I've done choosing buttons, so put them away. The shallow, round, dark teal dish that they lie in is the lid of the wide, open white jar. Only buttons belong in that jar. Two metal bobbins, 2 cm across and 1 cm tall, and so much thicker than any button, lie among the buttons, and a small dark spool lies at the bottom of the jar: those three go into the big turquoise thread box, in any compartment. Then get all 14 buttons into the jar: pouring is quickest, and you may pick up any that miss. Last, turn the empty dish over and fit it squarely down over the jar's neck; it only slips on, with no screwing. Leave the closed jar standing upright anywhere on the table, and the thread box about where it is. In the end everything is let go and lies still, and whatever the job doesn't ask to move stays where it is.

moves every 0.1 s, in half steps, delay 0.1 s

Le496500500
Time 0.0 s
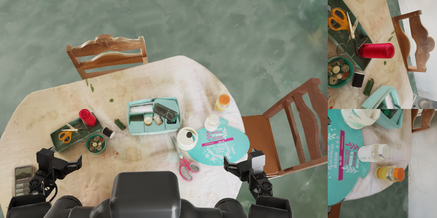C571 R575764301478559578596500527107e568731178 L412765302523559578596499472107e419734179

L502502504498502500500e484496503
L502508506496504500500e466492506
L502512508496506500500e451488509
L502516508494510500500e439482513
L503518510492512500500e425476522
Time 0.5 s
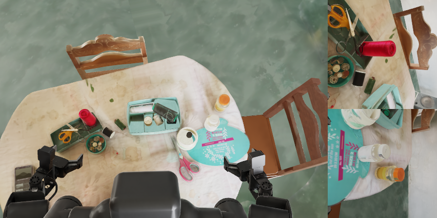C571 R575764301478559578596500527107e568731178 L413766303527560575595497469107e411731181

L503520512488510501500e414472529
L503522512486512503500e408466541
L503524514484514503500e403458551
L503526512482512505500e403452561
L503526512480512507500e406446571
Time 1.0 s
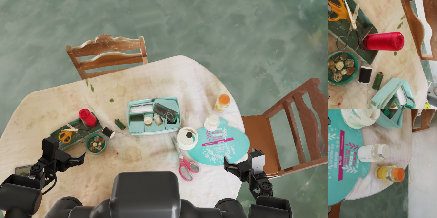C571 R575764301478559578596500527107e568731178 L415772307534570563591493459107e386721193

L503526512478514507500e411440583
L503524512477514509500e419436596
L503522510477512513500e430434604
L505520510475512515500e442436613
L509518511475512517500e456436620
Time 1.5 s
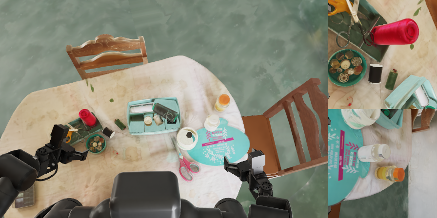C571 R575764301478559578596500527107e568731178 L418778309534584542586490451107e367706218

L511514513477512519500e469436623
L513512511477512519500e483440621
L515508511479510519500e498444618
L518506509481510519500e510448613
L522506505483512519500e518456607
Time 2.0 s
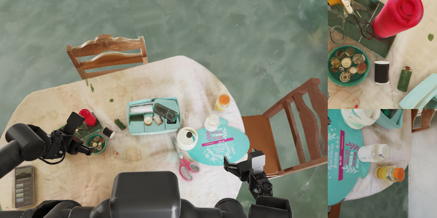C571 R575764301478559578596500527107e568731178 L421781312523595523583493445107e363692245

L520502505485510519500e527460600
L522500505487510517500e531466590
L522500503489510517500e532474578
L520498503489508513500e533480566
L518498503491506510500e527484550
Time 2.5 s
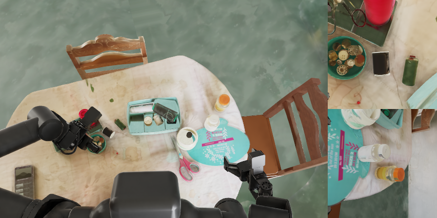C571 R575764301478559578596500527107e568731178 L428781312508599508579498438107e369683269

L512498503496504508500e520488535
L508500500498502506500e513494521
Le506498508
hold
hold
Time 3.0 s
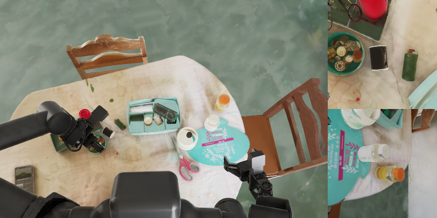C571 R575764301478559578596500527107e568731178 L429781312504600505578500437107e373681275

hold
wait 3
L502502498498484500460
L502504496498468500460
L500508496498462500460
L500510494496460500460
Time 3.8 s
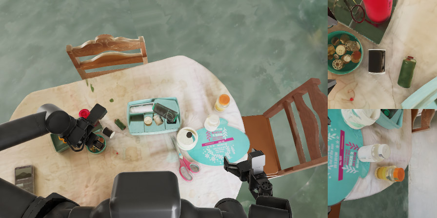C571 R575764301478559578596500527107e568731178 L430781312503600505586500450074e373682275

L502510494496460500461
L502510492498462500473
L503508490498462500487
L503508490496462500500
L502508492496462500500
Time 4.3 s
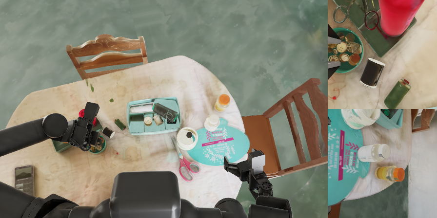C571 R575764301478559578596500527107e568731178 L431783312501600504599499484028e371685272

L504508492498462500500
L505508490498462500500
L505510488496462498500
L505508490496462498500
L504508492496462500500
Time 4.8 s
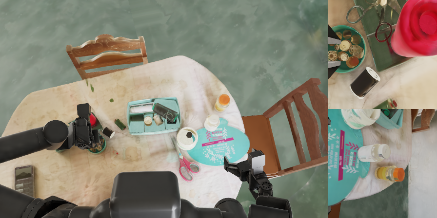C571 R575764301478559578596500527107e568731178 L431785311500600502598499521028e369687269

L504506494498462500500
L504506492498462500500
L506510492496468500500
L506512492498476500500
L504516496500488500500
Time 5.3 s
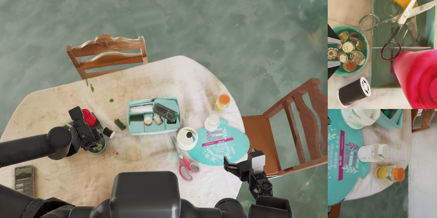C571 R575764301478559578596500527107e568731178 L432787310500600500586500552028e369690269

L504522496
L500520498
L498518498
L498510500500500500487
L498504500500500500487
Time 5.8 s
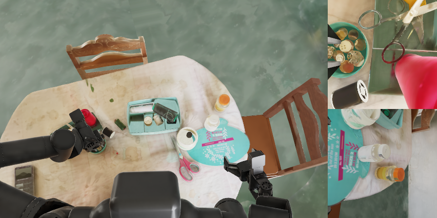C571 R575764301478559578596500527107e568731178 L433791309500600500584500554024e370691271

L500500500500500500491
L500500498500500500495
L500500498500500500495
L500500500500500500495
L500488500500500500505
L500478500
L502476500502510500500
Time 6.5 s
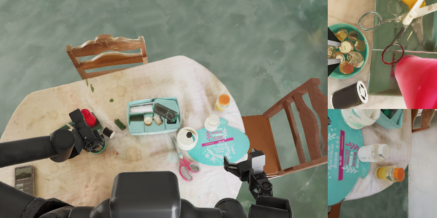C571 R575764301478559578596500527107e568731178 L432790309500600500584500555020e370691270

L502478502502518498500
L500482502504528498500
L498488504506536500500
L498490504506538500500
L498490506506538500500
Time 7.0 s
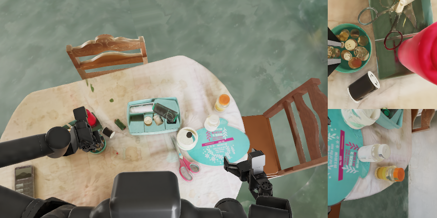C571 R575764301478559578596500527107e568731178 L433785309501600503596498529020e369689268

L498488504506538498500
L498488504506538498500
L498488504506536500500
L498486504506536500500
L500486504506538500500
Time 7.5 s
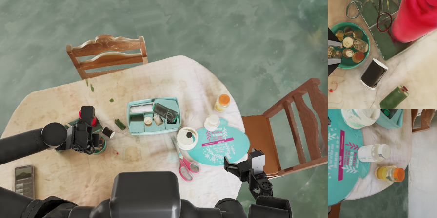C571 R575764301478559578596500527107e568731178 L433783309504600507600497493020e368686267

L500486506506538500500
L500486506506538498500
L500486506506538498500
L500484506506538500500
L500484506508538500500
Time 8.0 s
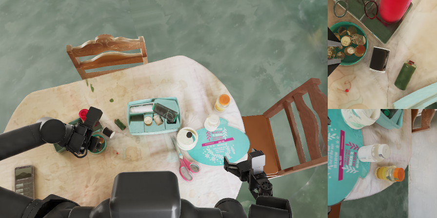C571 R575764301478559578596500527107e568731178 L433780309508599510591497458020e369684268

L502484506508538498500
L502484502506540498500
L502484504506538500500
L502484502506538500500
L502490502504522500500
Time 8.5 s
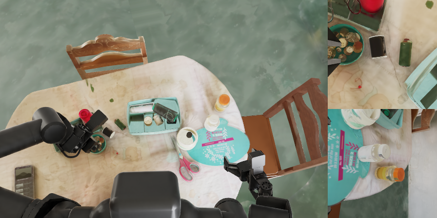C571 R575764301478559578596500527107e568731178 L433777309512599511570500428020e369682268

L502494502
hold
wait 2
L506498506500502498500e502496504
L519496521500506498500e513488523
L534492542502510496500e527474548
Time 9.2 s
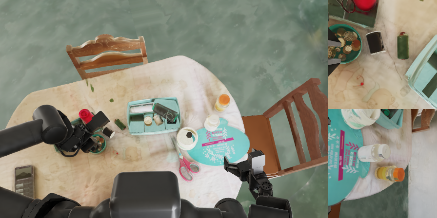C571 R575764301478559578596500527107e568731178 L434776310513599511567499426020e370680270

L551490557502514494500e545460564
L562486567504518496500e562452575
L576484572504522496500e578446580
L586480571504526496500e590444577
L589478567506528498500e598444569
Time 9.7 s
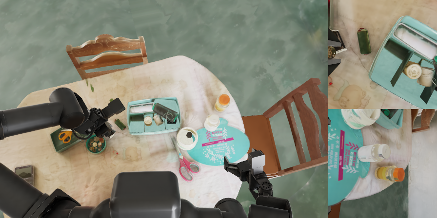C571 R575764301478559578596500527107e568731178 L451773325521597510554497416020e384670286

L589478559506528498500e601448557
L584480549504526500500e598454545
L572484538504524500500e588464533
L557488527504520500500e569474522
L531494516502510502500e542484510
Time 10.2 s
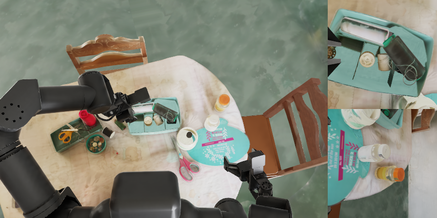C571 R575764301478559578596500527107e568731178 L473767337525597508533499406020e407658299

L512498509e518494505
hold
hold
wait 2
L500510500
L500522500
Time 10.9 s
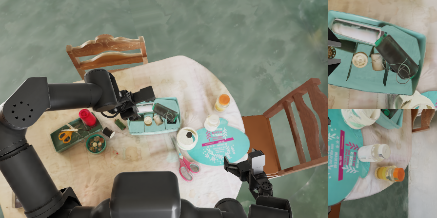C571 R575764301478559578596500527107e568731178 L476767338525597508530500405020e412657300

L498528500
L498528500
L498528502
L498530500
L500530500
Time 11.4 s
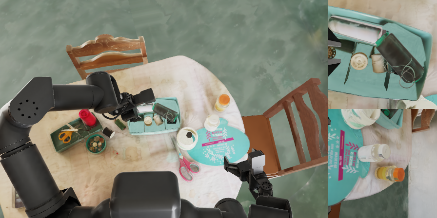C571 R575764301478559578596500527107e568731178 L476773339525597508530500405020e413661302

L500530500
L498528500
L498528498
L500528498
L500530498
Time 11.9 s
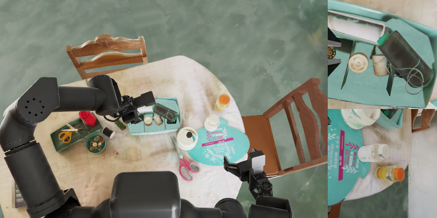C571 R575764301478559578596500527107e568731178 L476780339525597508530500405020e414665304

L498530500
L498528500
L500528500
L500528500
L498518498500502500514
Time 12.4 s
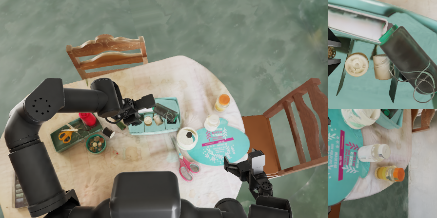C571 R575764301478559578596500527107e568731178 L476787339525597508530500405020e415670306

L498508498500502500508
hold
hold
hold
hold
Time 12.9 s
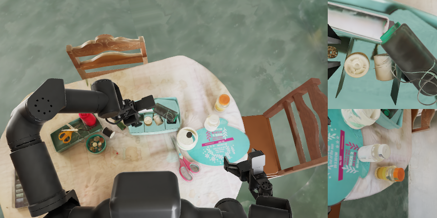C571 R575764301478559578596500527107e568731178 L476789339525597508530500404028e415671306

L500490500
L500478500
L500470502
L502468502
L502468500
L500468500
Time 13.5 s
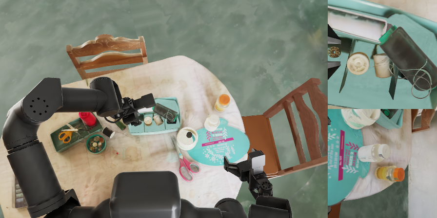C571 R575764301478559578596500527107e568731178 L475783339525597507529500404028e414667305

L500468500
L500468502
L502470502
L502470502
L502468500
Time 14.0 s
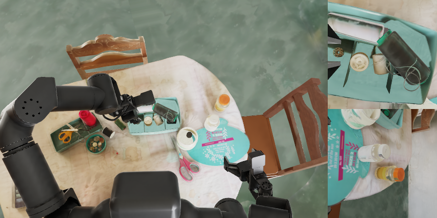C571 R575764301478559578596500527107e568731178 L475776339525597507529500404028e413663303

L500468500
L500480500
L500492500
hold
hold
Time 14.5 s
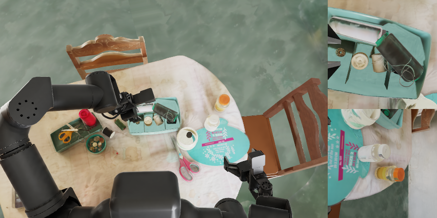C571 R575764301478559578596500527107e568731178 L475772339525597507529500404028e412659301

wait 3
L494502498500496500500e496498498
L475508489500488500500e486490491
L449514479498476498500e475482481
L422518468498464498500e461474472
L402518461498452500500e454472463
L390516452496444502500e450470455
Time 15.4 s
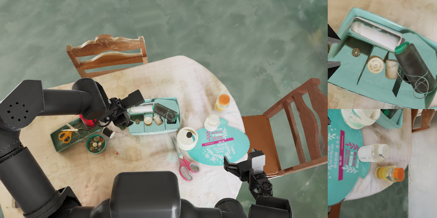C571 R575764301478559578596500527107e568731178 L464774334525596512549498413028e406656297

L387514448498436502500e449472451
L387512442498432504500e449476449
L393510436494434506500e453480451
L409508439494442508500e460486456
L431506448496456506500e470490464
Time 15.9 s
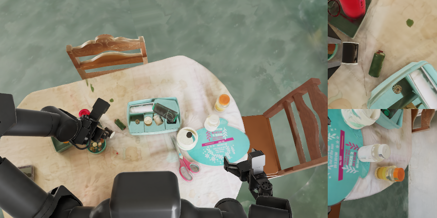C571 R575764301478559578596500527107e568731178 L437777320512597520589499455028e394650285

L458504466498474504500e483494479
L481502487498490502500e494498492
L496500498
hold
hold
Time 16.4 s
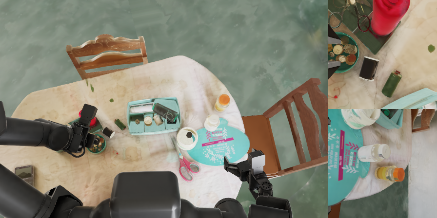C571 R575764301478559578596500527107e568731178 L430778314507598519595500470028e391649282

hold
L496510504494486502500
L496522506486472503500
L500526506484470503500
L502526506484470501500
L500526506484470501500
L498526508484470503500
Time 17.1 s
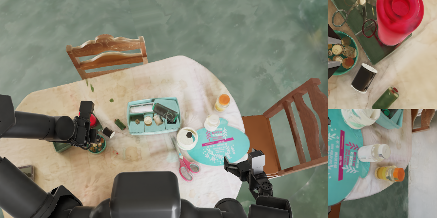C571 R575764301478559578596500527107e568731178 L429783315502600508600499496028e393653287

L500526506488480501500
L502526504494488502500
L500524500496494502500
L500522500e486530503
L500518502e480528499
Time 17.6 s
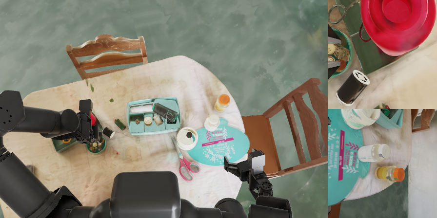C571 R575764301478559578596500527107e568731178 L429789316499600500600501510028e395659291

L502516498
L502508500500500500486
L500504500500500500486
L500502502502500500491
L500502502502500500495
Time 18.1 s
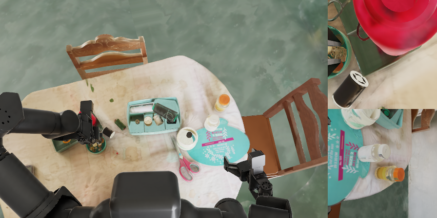C571 R575764301478559578596500527107e568731178 L429791316500600500599500510020e393662291

L500500500500500500495
L500500500500500500495
L498490500500500500505
L500478500
L500470500504504500500
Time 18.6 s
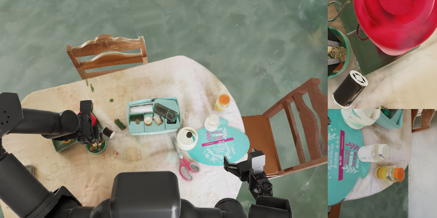C571 R575764301478559578596500527107e568731178 L429789316500600500599500510020e392661290

L500470502506510500500e481484475
L498470502508516498500e479484475
L502470502510518499500
L500470500510518499500
L500470500510518499500
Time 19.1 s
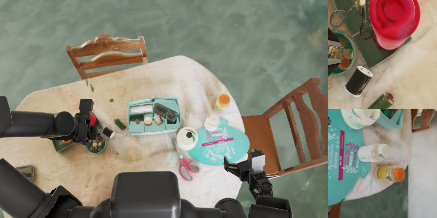C571 R575764301478559578596500527107e568731178 L429782316501600507600499496020e389656285

L500470502510516501500
L500470500510516501500
L500470500510518499500
L500470500510518499500
L500482502506510498500
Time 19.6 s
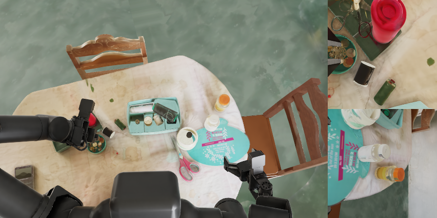C571 R575764301478559578596500527107e568731178 L429775316503599515598500481020e387652280

L500494500
hold
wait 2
L506498502500504500500e502500502
L524498507502514498500e505504510
L547498519502528494500e511510521
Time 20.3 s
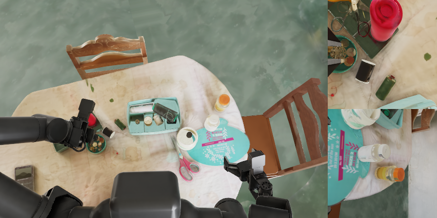C571 R575764301478559578596500527107e568731178 L430774316505598517597499476020e387651278

L567498522502542494500e516516531
L581498526502552492500e522522539
L591496523502558492500e524528543
L591494525502558494500e526534545
L593492525502558494500e528538546
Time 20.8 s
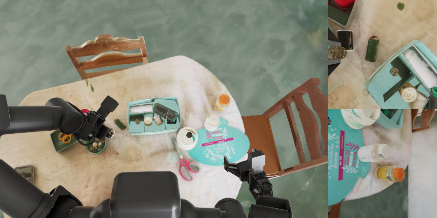C571 R575764301478559578596500527107e568731178 L449773321517598513577495437020e391656287

L591490529504554496500e530542544
L584488531504548496500e528544542
L574486534506542496500e526544535
L564484535506534498500e522542529
L554482533506526498500e521540525
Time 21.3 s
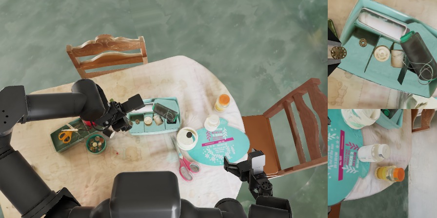C571 R575764301478559578596500527107e568731178 L469770330523597507539497408020e398667297

L544484530504518498500e517534519
L531488522502512500500e513526515
L519492513502506500500e508516508
L510496505e502506502
L504498502
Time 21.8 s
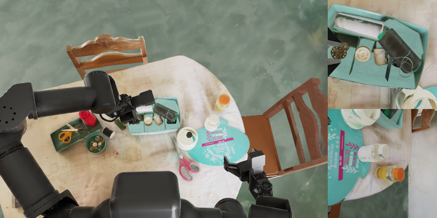C571 R575764301478559578596500527107e568731178 L475767335524597507530500405020e401673300

hold
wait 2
L502510502
L502522504
L502528502
L500530502
